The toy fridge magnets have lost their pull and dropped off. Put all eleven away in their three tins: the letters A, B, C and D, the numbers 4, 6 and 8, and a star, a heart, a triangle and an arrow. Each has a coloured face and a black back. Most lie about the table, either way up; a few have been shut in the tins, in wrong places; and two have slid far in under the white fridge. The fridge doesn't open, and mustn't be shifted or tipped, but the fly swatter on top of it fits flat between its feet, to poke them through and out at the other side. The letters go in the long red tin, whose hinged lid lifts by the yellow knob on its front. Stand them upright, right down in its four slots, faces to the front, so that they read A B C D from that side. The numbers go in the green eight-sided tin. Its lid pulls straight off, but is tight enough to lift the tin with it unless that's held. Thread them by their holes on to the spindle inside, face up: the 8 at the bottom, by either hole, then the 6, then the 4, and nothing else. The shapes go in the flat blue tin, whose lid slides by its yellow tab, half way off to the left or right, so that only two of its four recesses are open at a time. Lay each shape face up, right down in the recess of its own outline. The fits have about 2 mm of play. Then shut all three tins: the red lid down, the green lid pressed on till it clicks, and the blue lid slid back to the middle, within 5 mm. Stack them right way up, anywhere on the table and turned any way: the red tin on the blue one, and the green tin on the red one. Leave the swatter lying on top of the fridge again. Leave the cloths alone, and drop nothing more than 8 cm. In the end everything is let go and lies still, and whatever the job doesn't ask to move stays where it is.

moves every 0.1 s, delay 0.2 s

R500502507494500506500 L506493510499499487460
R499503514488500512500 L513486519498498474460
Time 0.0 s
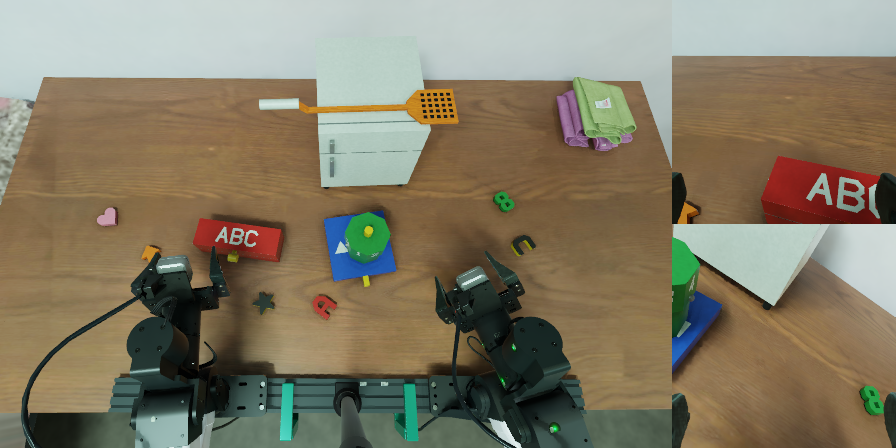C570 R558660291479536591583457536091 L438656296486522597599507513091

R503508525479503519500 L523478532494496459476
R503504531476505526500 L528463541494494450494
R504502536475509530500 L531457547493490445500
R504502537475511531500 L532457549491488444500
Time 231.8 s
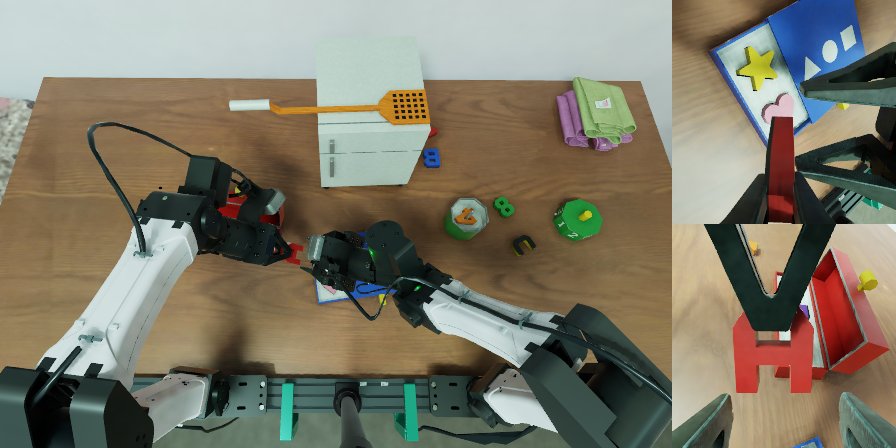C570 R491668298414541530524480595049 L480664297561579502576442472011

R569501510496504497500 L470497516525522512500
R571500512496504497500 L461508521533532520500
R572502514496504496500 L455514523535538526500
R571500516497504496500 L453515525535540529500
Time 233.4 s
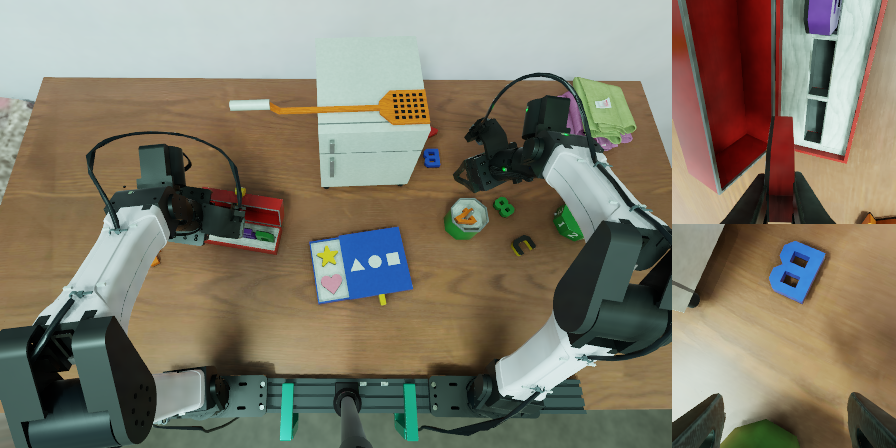C570 R577678351476590535593512534057 L437679321497595532483531406011

R457514542486529489500 L496506496
R449516538489525490500 L496505497
R468520523493516493500 L496505497
R487523512498508495500 L496505497
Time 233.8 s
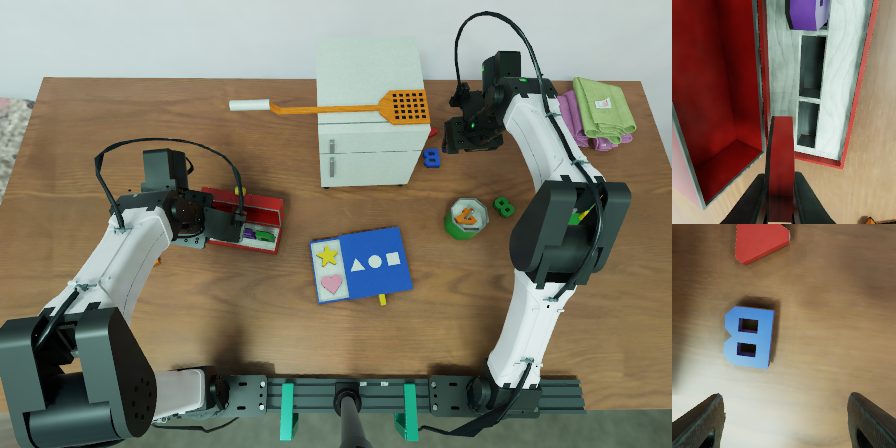C570 R566682366494598521600504507057 L437680320497595531482530406011

R500515501498504497500 L497504497
R503508499499502497500 L499503498
R502507497498501498500
R502507497
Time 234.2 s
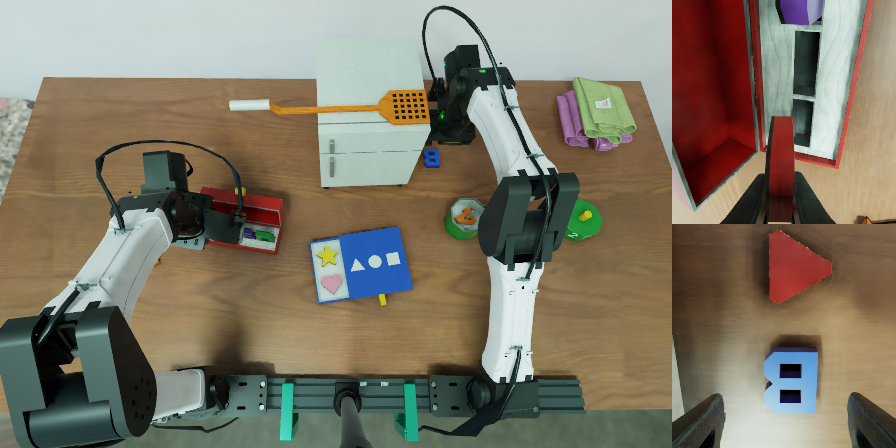C570 R562686369499598521600501501057 L436681320496595530483529406011

R502507497
R502507497
R502507497
R501507497
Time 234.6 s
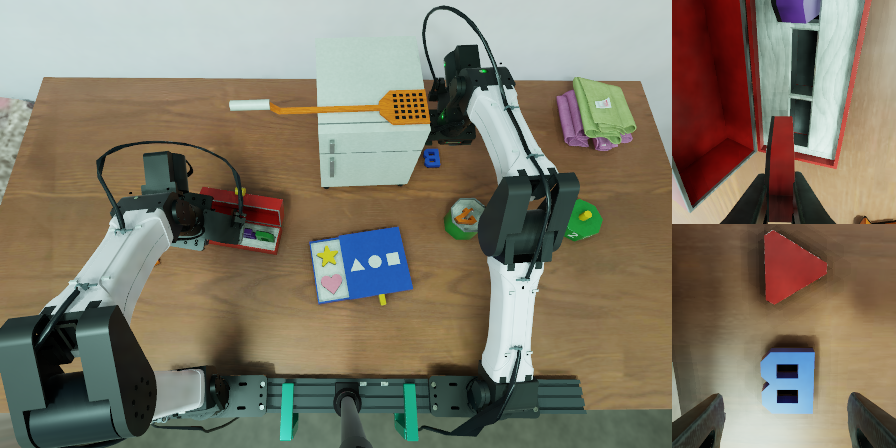C570 R562686369500598521600500500057 L436681319496595530483529406011

R501505498
R500503498
R500502498
hold
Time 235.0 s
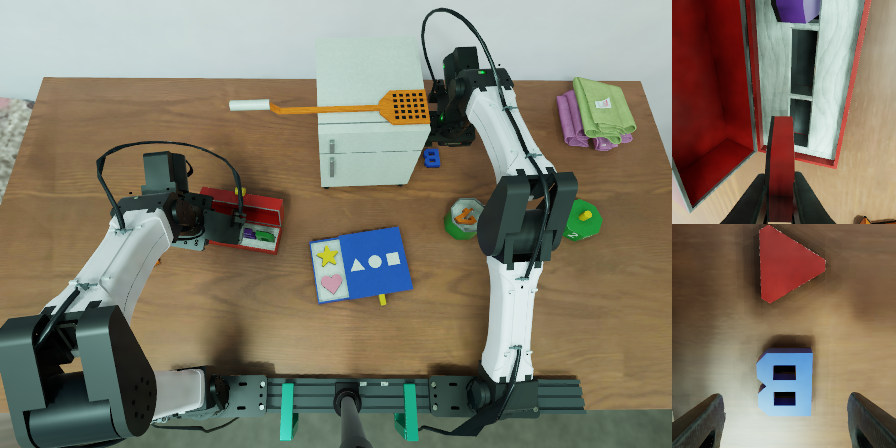C570 R562687369500598520600500500057 L436681319496595530483529406011

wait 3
L499502499
L499505498
L498507497
L499508498
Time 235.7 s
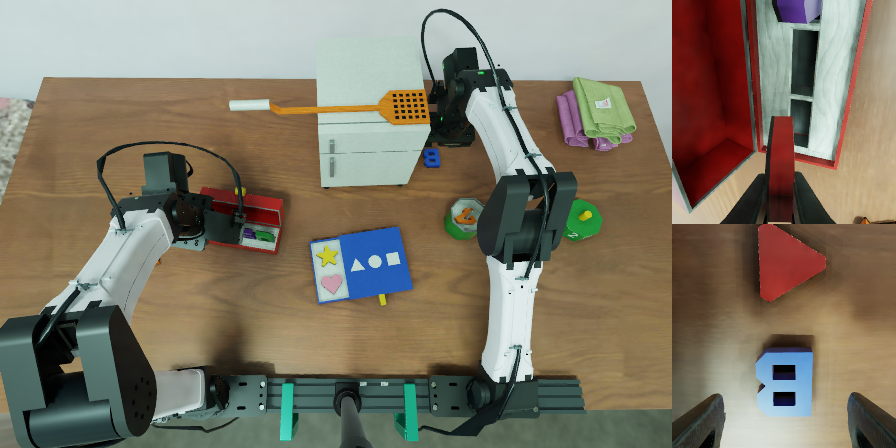C570 R562688369500598520600500500057 L436682319495595530483529406011

L499509498
L499507499
L499506499
L499505500
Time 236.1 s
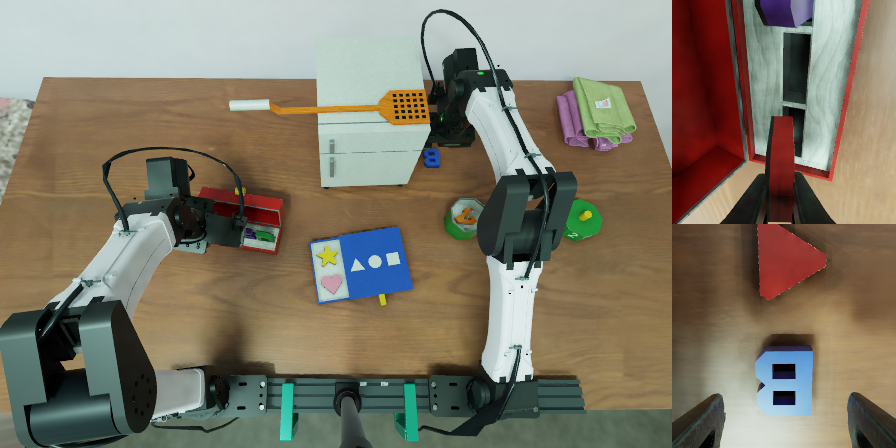C570 R562688369500598519600500500057 L436685319495595530483529406011

L500503499
L501501497
L503500496
L504501494
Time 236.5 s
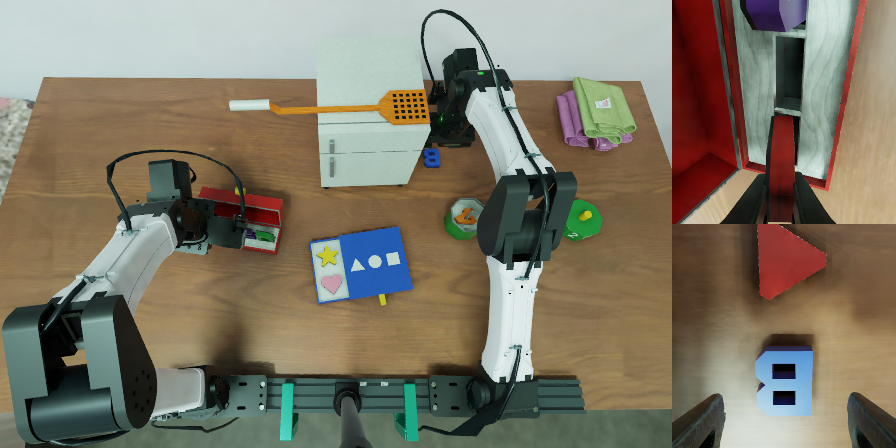C570 R562688369500598519600500500057 L436686319495595530483529406011

L504501492
L505502490
L505502490
L505498493
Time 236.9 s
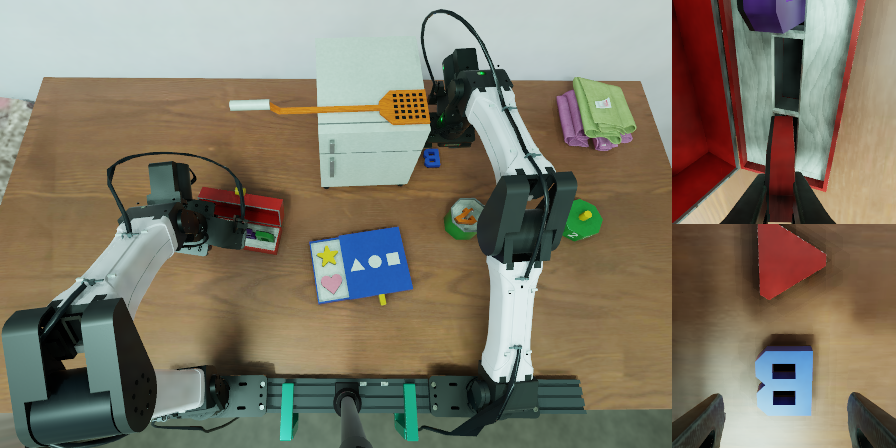C570 R562688369500598519600500500057 L436687317495595530485529405011

L505497495
L505497496
L505498499497502500500
L504499500494502499500
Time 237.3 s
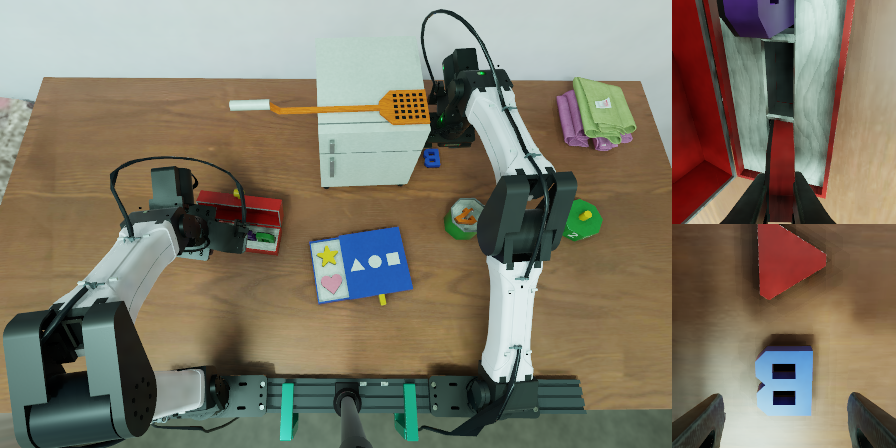C570 R562688369500598519600500500057 L436687316495595530485529405011

L503500504491503498490
L502502507488503498504
L503502507490503498500
L502503508490503498500
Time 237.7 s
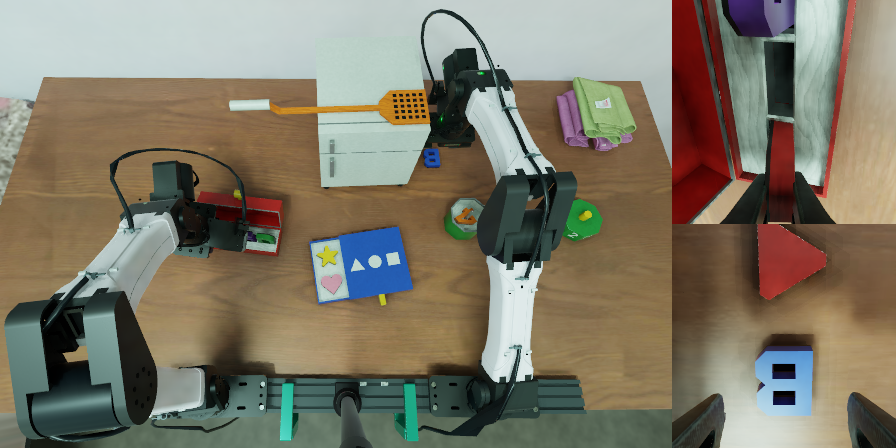C570 R562688369500598519600500500057 L436688316496598521485520403011

L502502508489503497500
L502501508491503498500
L501500509493503498500
L501500509494503498500
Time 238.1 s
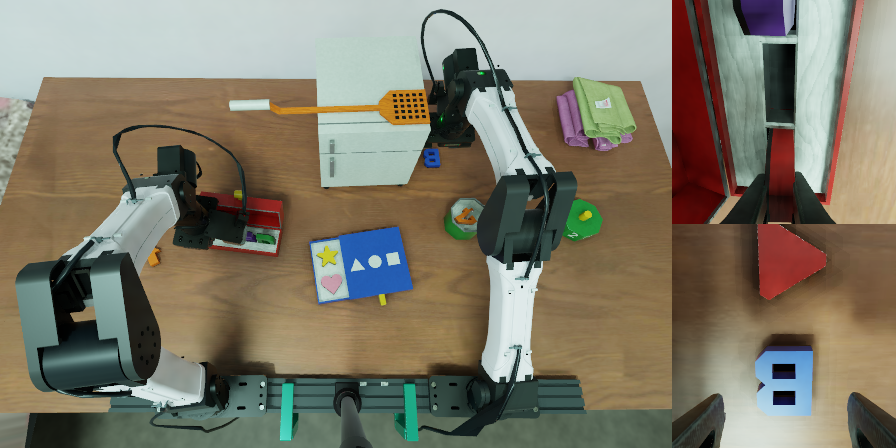C570 R562688369500598519600500500057 L436690317497600506486506401011

L501499508496503498500
L502499507499503498500
L502499506500503498500
L502499506500504498490
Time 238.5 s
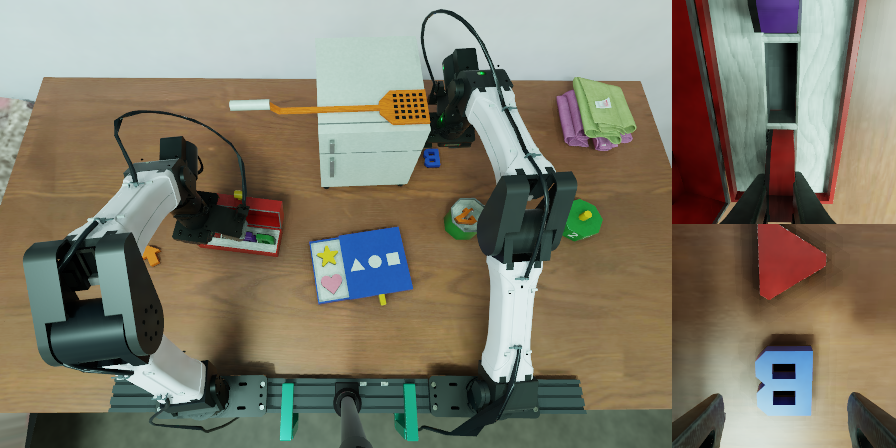C570 R562688369500598519600500500057 L436690318498600501486501401011

L502499506500504498504
L503499505501503498500
L503499504
L502499503
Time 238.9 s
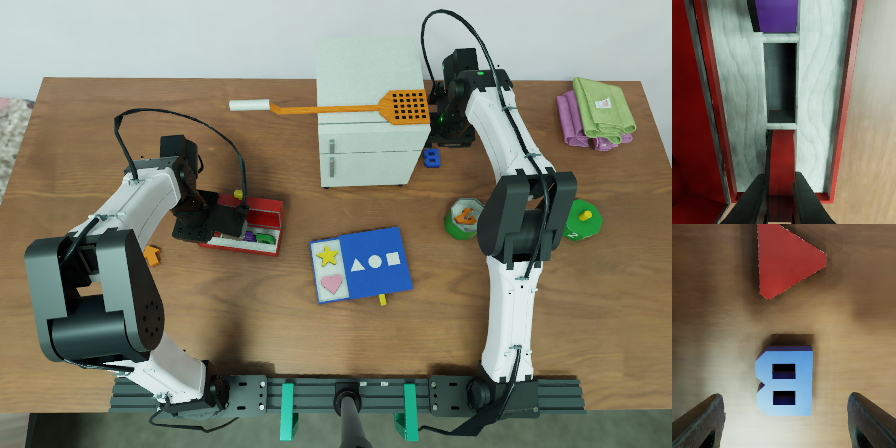C570 R562688369500598519600500500057 L436690318498600500483500401011

L502499503501500499490
L502499502
L502499502501500499504
L501499501
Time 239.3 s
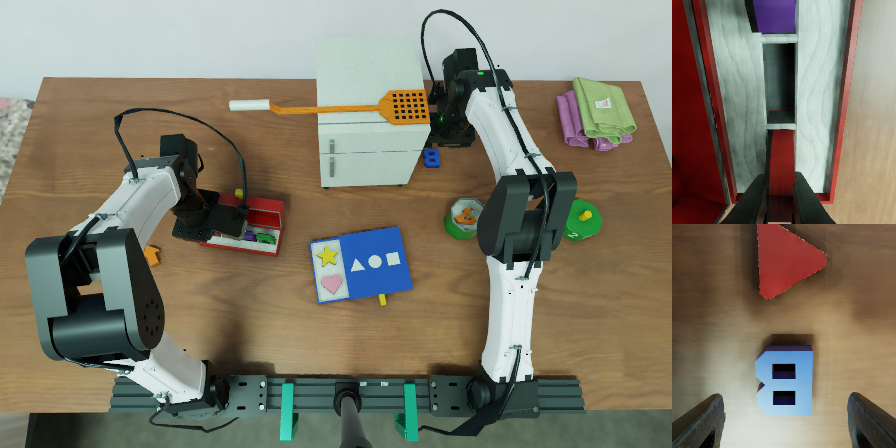C570 R562688369500598519600500500057 L436690319499600500482500402011

hold
hold
hold
hold
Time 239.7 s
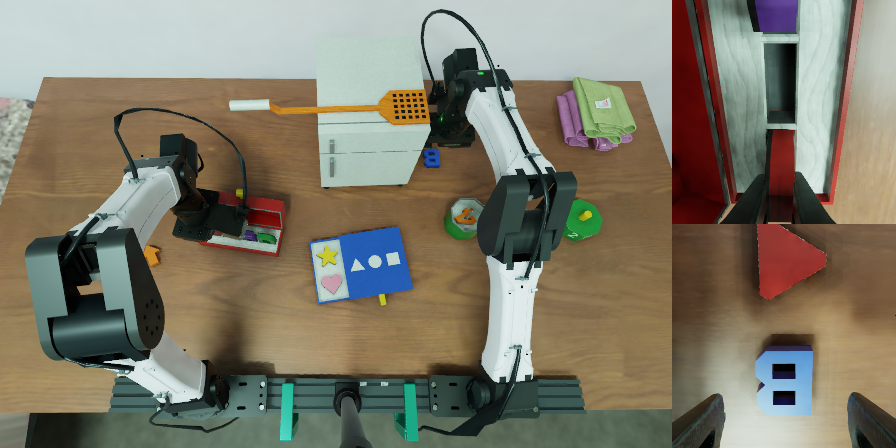C570 R562688369500598519600500500057 L436690319500600501482501402011

L499499499499499501490
L499499500500499501504
R499510500499500500500 L499499500500499501514
R498520500498499500500 L499499499500499501511
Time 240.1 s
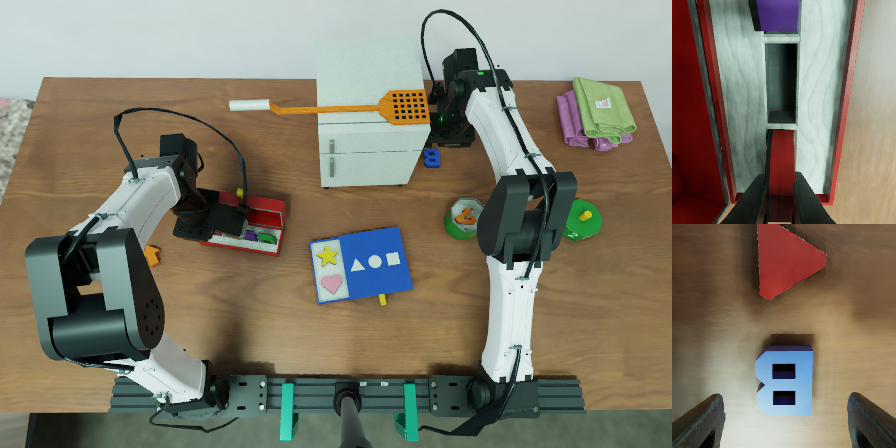C570 R562688368500598519600500500057 L436690319500600501482501402013

R499528500 L498498501500499501506
R499534500 L497496503501499501500
R499532499498500500500 L498487503
R499526501499499500500 L498479503
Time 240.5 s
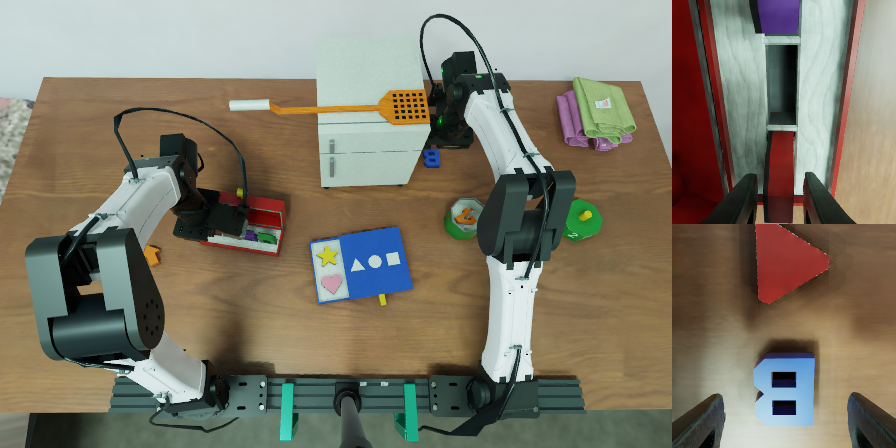C570 R562692369500598520600500500057 L437690319500600502482502402023

R499518501 L499468502
R499514500 L498458503
R499512500 L498458504504500501500
R499511501 L498462504504500502500
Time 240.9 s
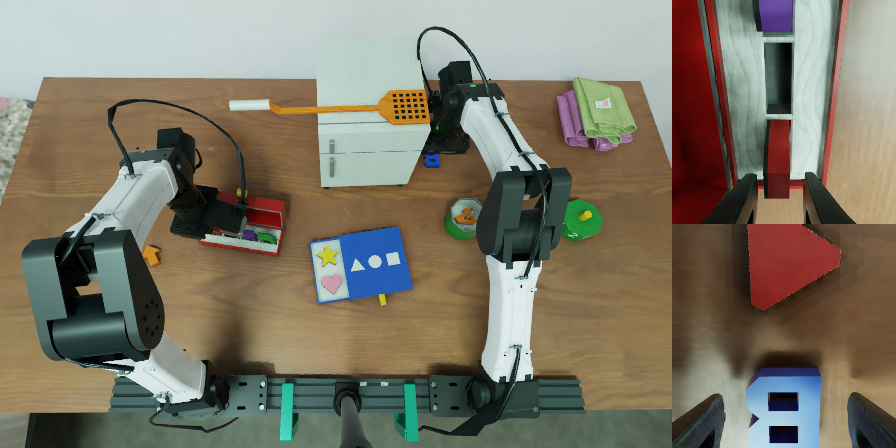C570 R562696369500598520600500500057 L437684318501600498482498402023

R499510501 L499475503503500502500
R499510501 L498485502503500502500
R499509500 L498489501503499502500
R499506500 L498490501503499501500
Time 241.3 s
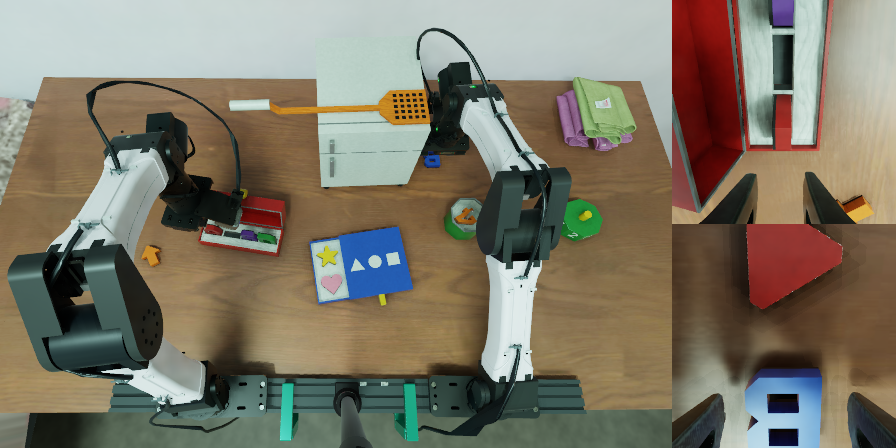C570 R562697369500598520600500500057 L437677319501600499482499402022

R499503501 L498490501503499501500
L498490500503499502500
L498491500
R499499501 L498494500
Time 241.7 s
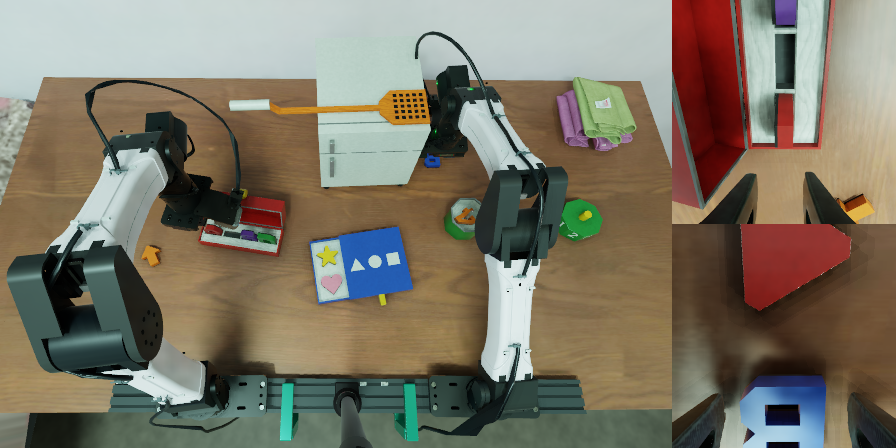C570 R562699369500598519600500500057 L437676320501600500482501402022

R499498501 L498499499
R499498501 L498500500
L498500500
R499498501
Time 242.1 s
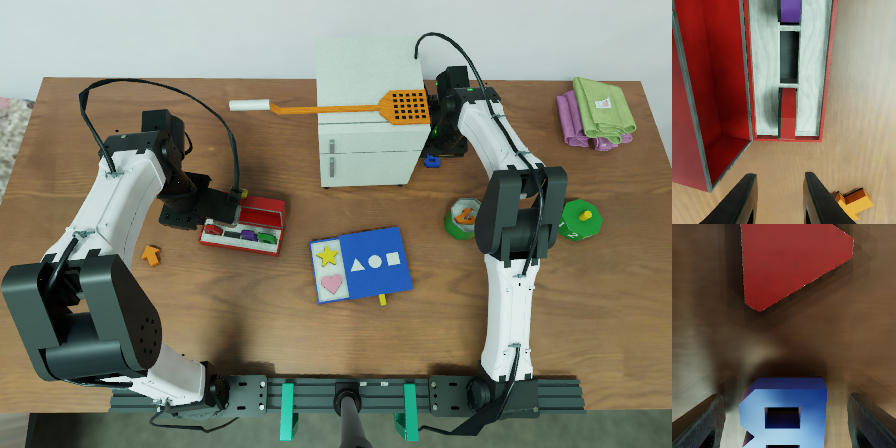C570 R562699369500598519600499501057 L436674320500600502483502401022

R499498501
R499498501
R499498501
hold
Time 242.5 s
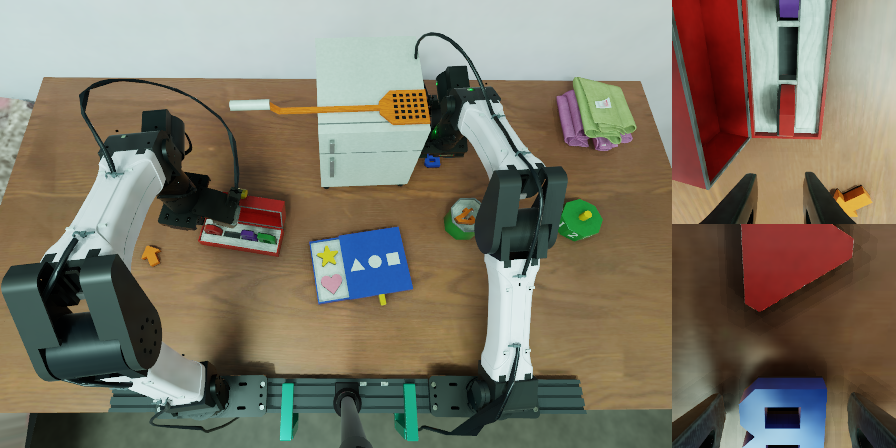C570 R562699369500598519600499501057 L436674320499600502483502401022

R499498501
R499498501
R499498501
hold
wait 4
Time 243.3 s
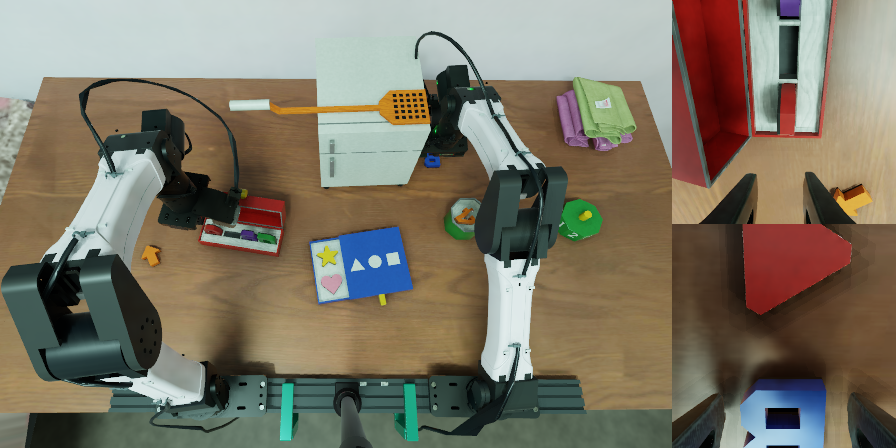C570 R562699369500598519600500501057 L436674320499600502483502401022

R500500499500500500471 L511499499505490493513
R500500499500500500471 L522496498510480487513
R500498500500500500487 L535494494515469478507
R500496502501500500494 L545493491517463470500
R500487502501500500494 L551494490515463462500
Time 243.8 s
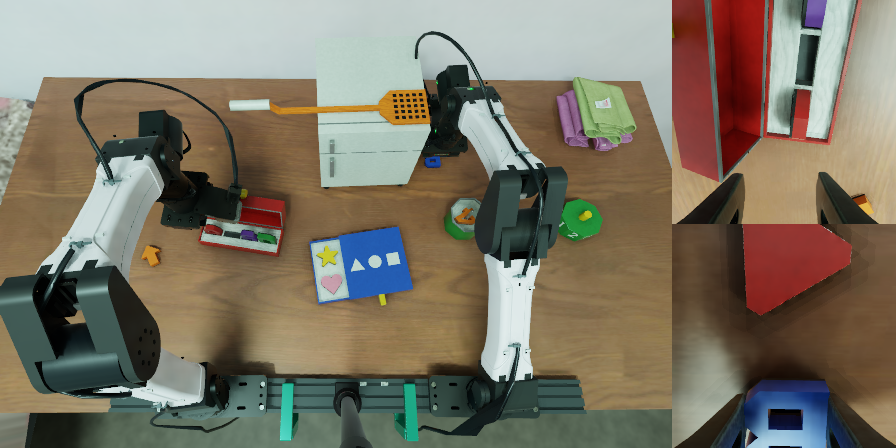C570 R562699369500598519600500501035 L439672321504599515498515401035

R499478502501500500494 L553495488511465457500
R500466503502501500504 L553496487506470453500
R501459503 L553496486503474450500
R510465487503501501500 L553495485499479448500
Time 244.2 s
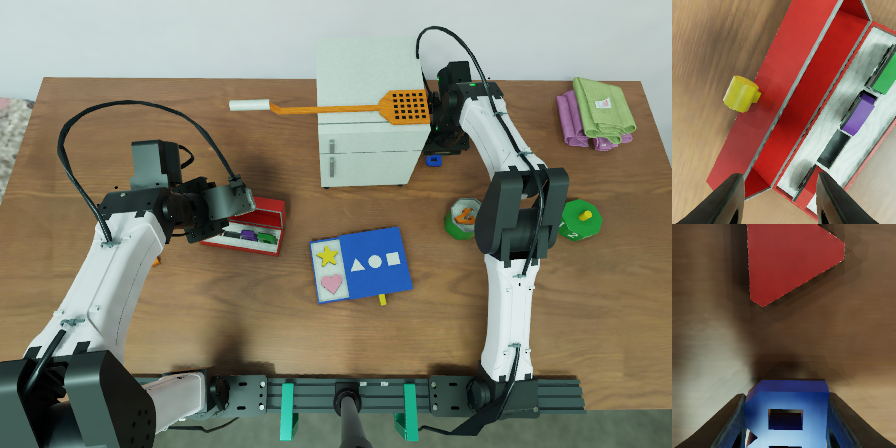C570 R562694368500598517600499501035 L452668321527585545541532414035

R518472471504502502500 L554495483496484447500
R521476454506511507500 L553496482491490447500
R520473450511520512500 L552498480487494448500
R507471454515531523500 L550499479483500449500
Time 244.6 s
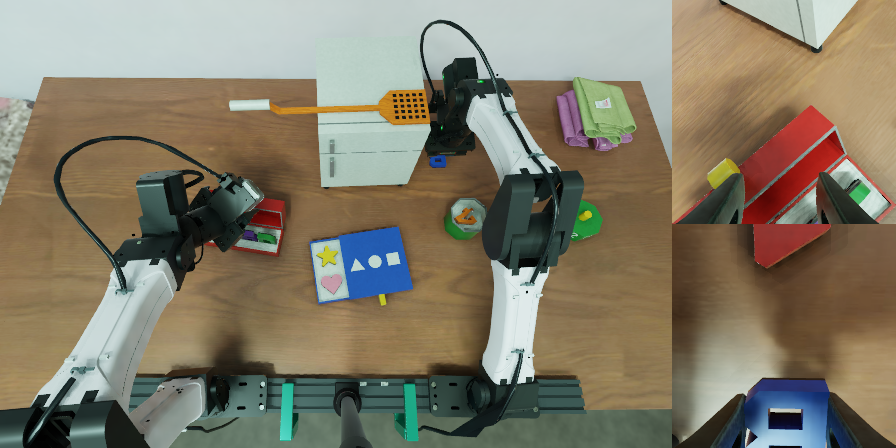C570 R565688359499598521600502498035 L467663322555556562569511428035

R492473458516539532500 L549499478480505451500
R482476460514540539500 L546505480478509458500
R478479458511538543500 L544512481476511465500
R479480458508535546500 L535517486481509478500
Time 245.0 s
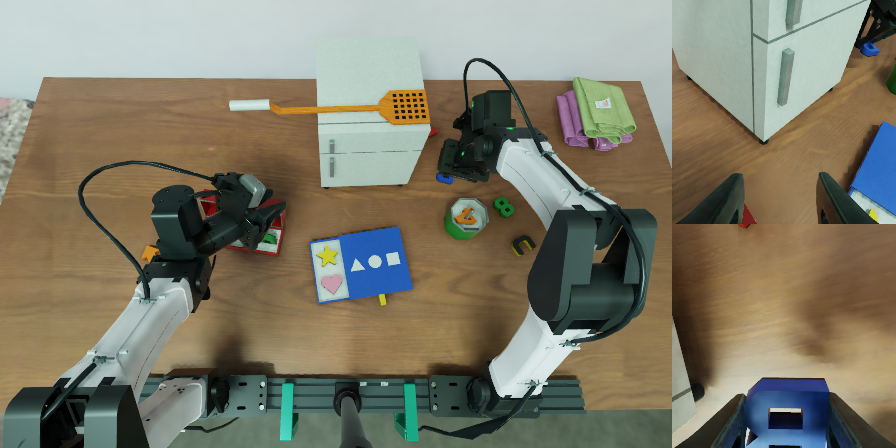C570 R562681348483587546590533470035 L482657322577527558564479426035

R479480458506532547500 L527520491486506489500
R479481458503527549500 L515519492490503496500
R479483457501523550500 L507516493493502499500
R478485459498518548500 L502512495495500500500
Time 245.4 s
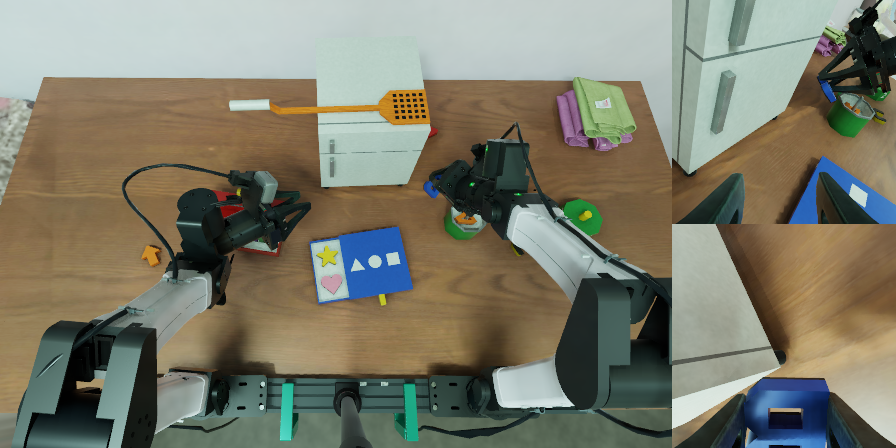C570 R555676338467570563560567457035 L490659321584522551555464425035

R476487460496515547500 L501512495496500500500
R468489469495511539500 L501512495496500500500
R459492476494509531500 L501512495497500500500
R444494487495506520500 L501511496
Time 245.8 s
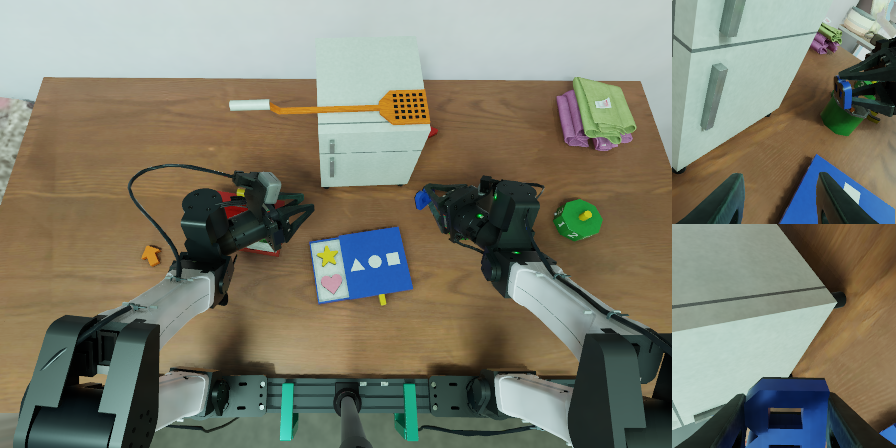C570 R548670329452547574518588456035 L490659321584522550555462425035

R439495497496507512500 L500509496
R437497505497508507500 L500505497
R437497512498510504500
R445491515501509503500
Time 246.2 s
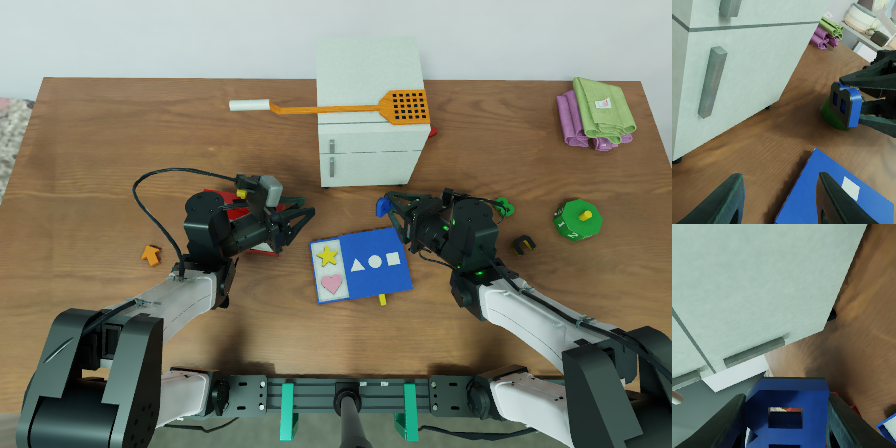C570 R522669324441542569507588453035 L490662320584523550555461426035

R454489514502507503500
R478492512502507502500
R495494509501507502500
R505495507501506501500
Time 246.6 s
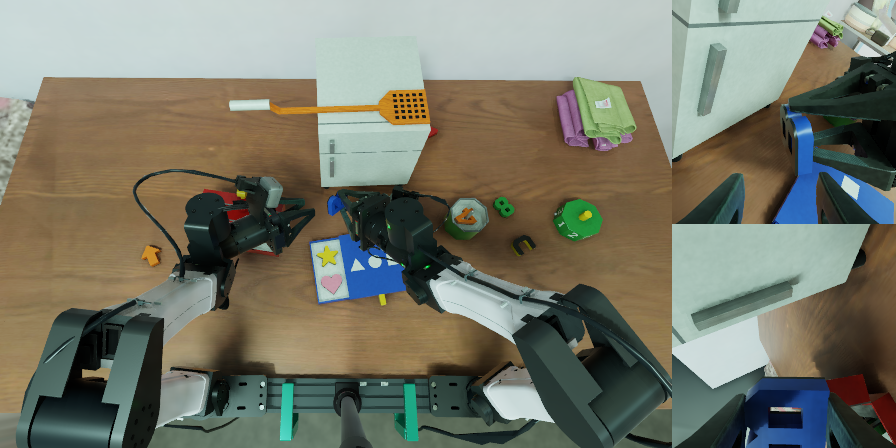C570 R503668326441541570506588453035 L490662320584523550555461426035

R504494506501504501500
R503494505501503501500
R503495504501503501500
R503496503501503501500
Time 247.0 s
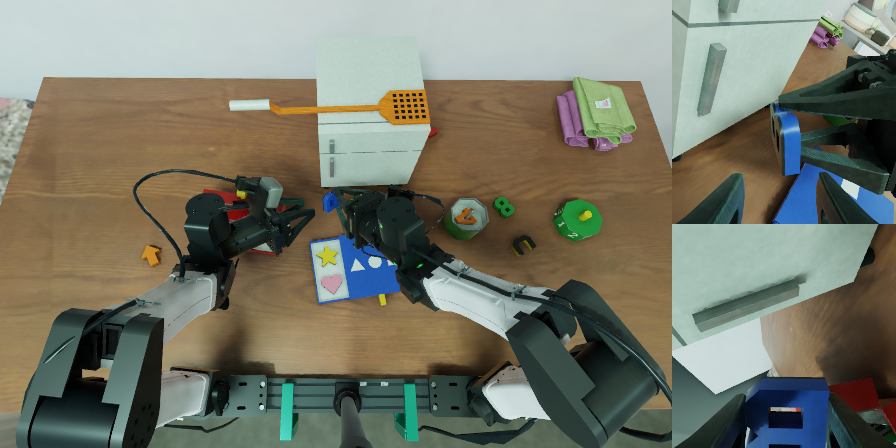C570 R503667327443541572504588453035 L490662319584523550555461426035

R502497502
R501497501
R500497500
R500497500
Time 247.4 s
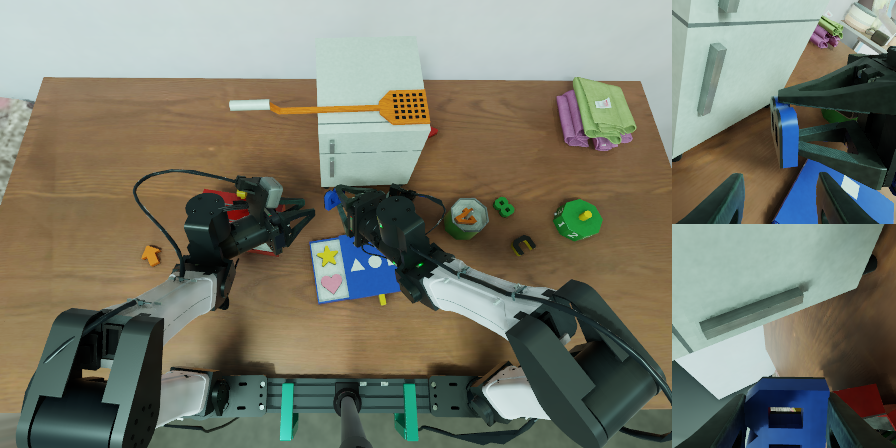C570 R504667328445541573503588453035 L490662319584523550555461426035

R500497500
R500498499
R499498499
hold
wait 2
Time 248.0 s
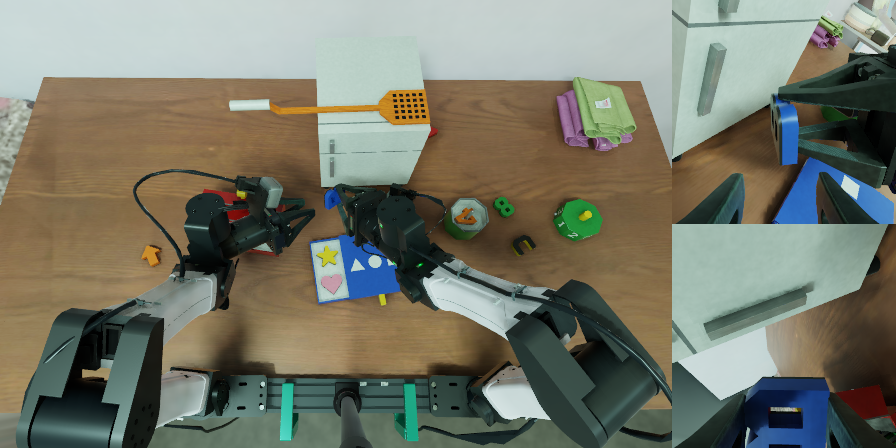C570 R504667328445540573502589454035 L491662319583524550555461426035

L503502504499493503500
L507505507498486506500
L512503507499484507500
L513498509500484507500
L505497509501487505500
L498496509501490503500
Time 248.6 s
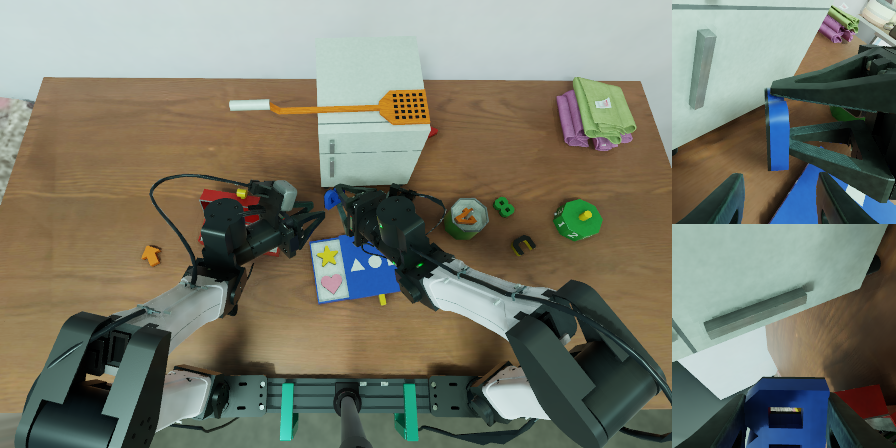C570 R504667328445540573502589454035 L497664319577530557564464433035

L494494509502493501500
L496493506502496500500
L497493504
L498493503
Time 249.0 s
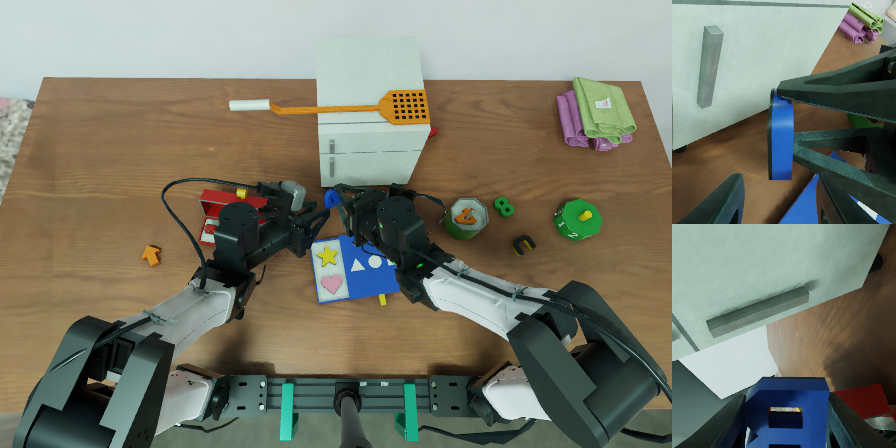C570 R504667328445540573502589454035 L496665320573532561569465436035

L499493502
L499494502
L500496502
L500498501
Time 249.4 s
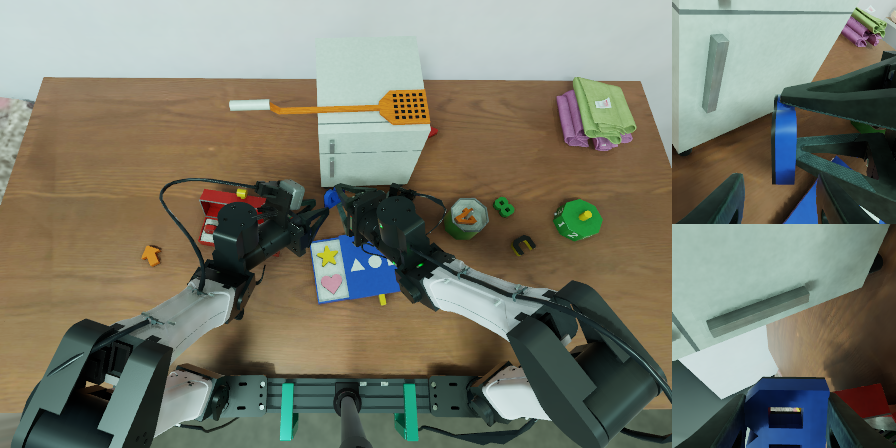C570 R504667328445540573502589454035 L496664321572531562569466437035

hold
hold
hold
hold
L500498501
L500498501
L500498501
L500499501
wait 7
L503498505500499501500
L506497508
L508500509
L510506506
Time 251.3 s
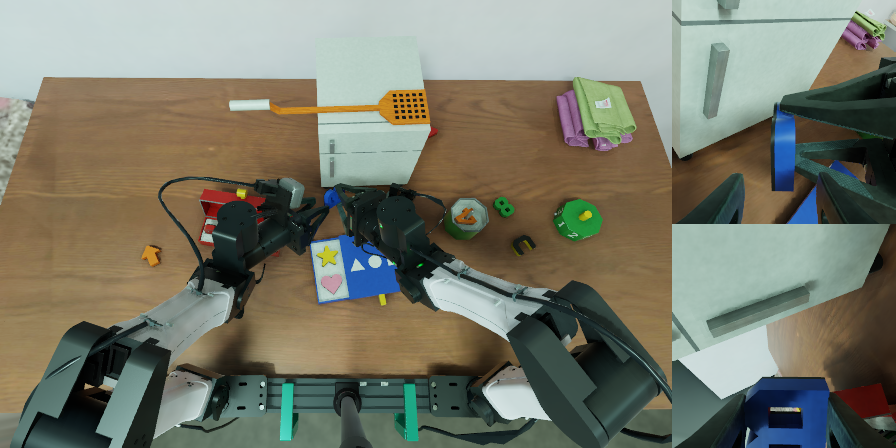C570 R504667328445540573502589454035 L497661323572530563570467437035

L509513505
L509512505
L507510504
L506509503
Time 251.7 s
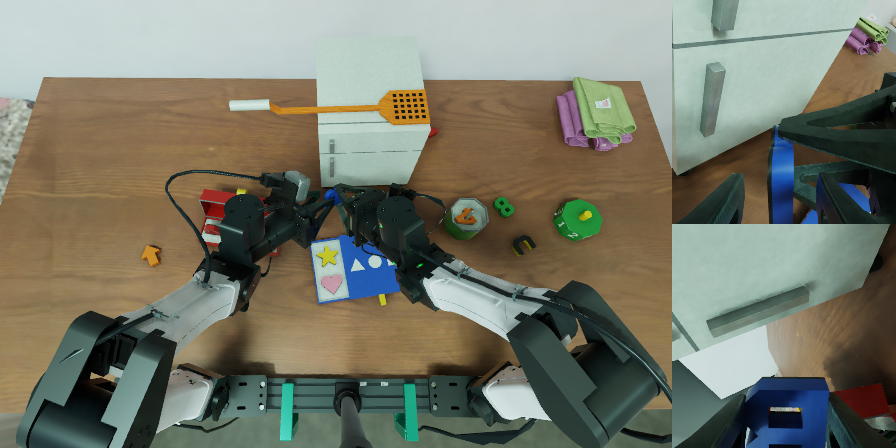C570 R504667328445540573502589454035 L499662325571530563570467437035

L504508501
L503508500
L503507499
L503507499
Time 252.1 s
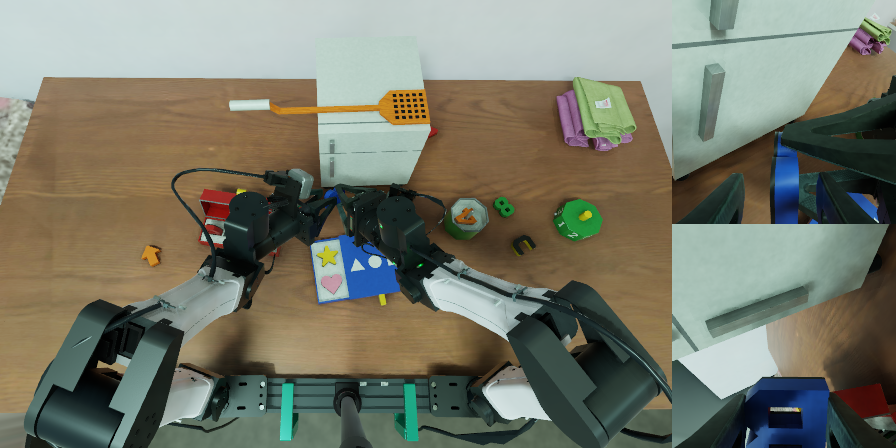C570 R504667328445540573502589454035 L500663326571530564570467437035

L503507499
L503507499
L502506499
L501503499
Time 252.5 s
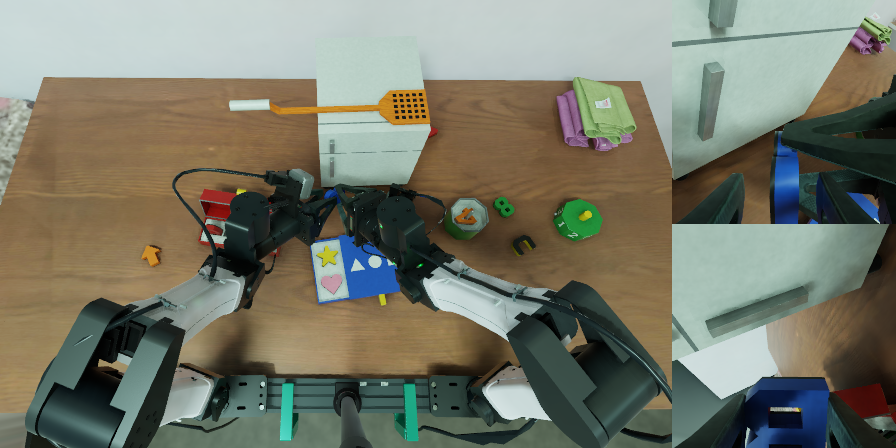C570 R504667328445540573502589454035 L500664325571531563570466437035

hold
hold
hold
L500501500500500500472
L500501500500500500472
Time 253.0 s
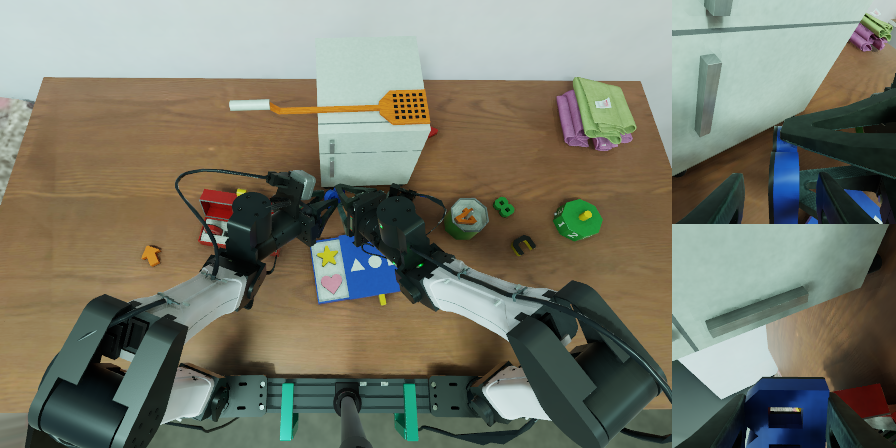C570 R504667328445540573502589454035 L500664325571532563570466437035

L500501500500500500487
L499502500
L499502500
L499501500
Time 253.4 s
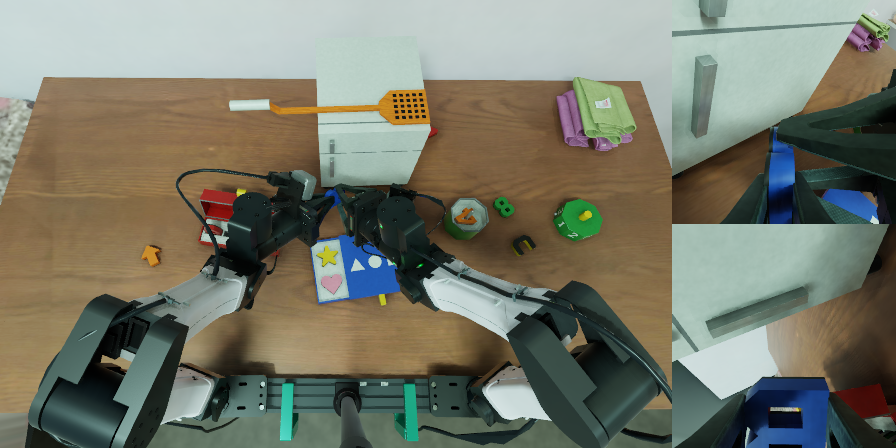C570 R504667328445540573502589454035 L501664325572531562570466437011

L499501500500499500504
L498501500
L498502500
L499502500
L499502500
L498502500
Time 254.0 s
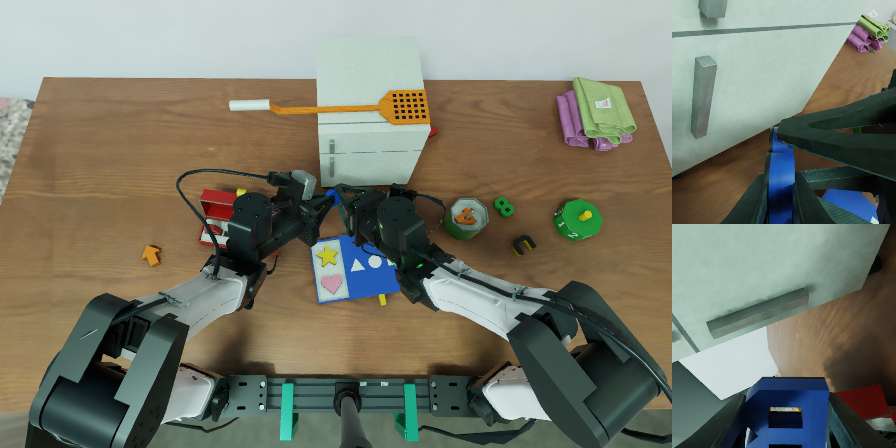C570 R504667328445540574502589454035 L501664325572531562570466437011

L498502500
L498502500
L498502500
L498502500
L498502500
L499501500
L499501500
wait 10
R500500500500500500515
R500500501500500500515
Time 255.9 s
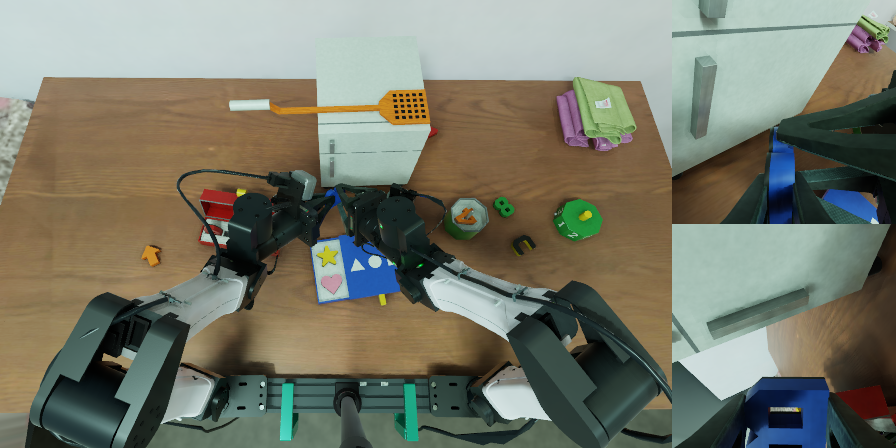C570 R504667328445540574502589454035 L501664325572531563570466437011

R500500501500500500509
R500500500 L504497497500504499500
R500500501 L505496496500505499500
R501500501 L505496496501504498500
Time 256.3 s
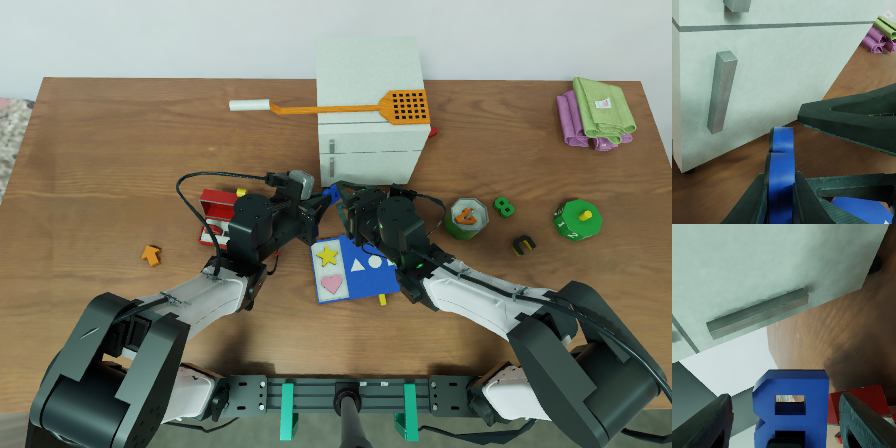C570 R504667328445540574502589454049 L499666326568533565573467441011

R501500500 L506494497501504498500
R502500499 L505495497501504499500
R506498494 L502497498
R511495489 L500496498
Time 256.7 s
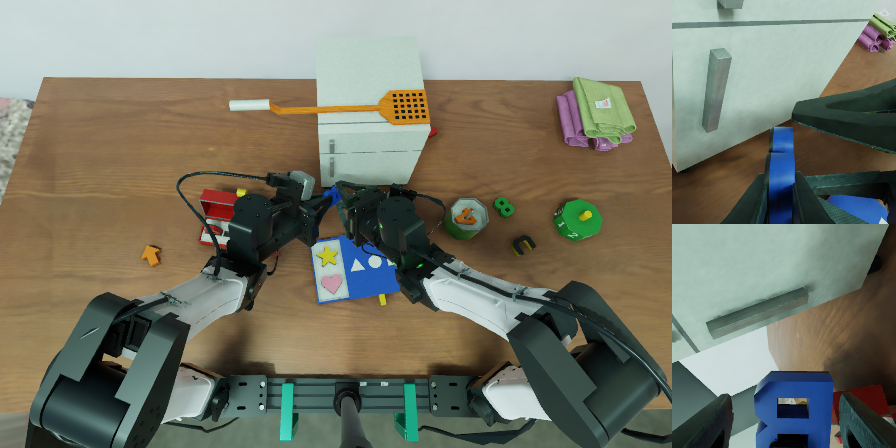C570 R504667328445540573502589454049 L500665325570533563571466439011

R516492483 L497495497
R520490480500500498500 L493494495
R542495488497504484496 L485491493505500506500
R562499499495508469495 L479490492507501512500
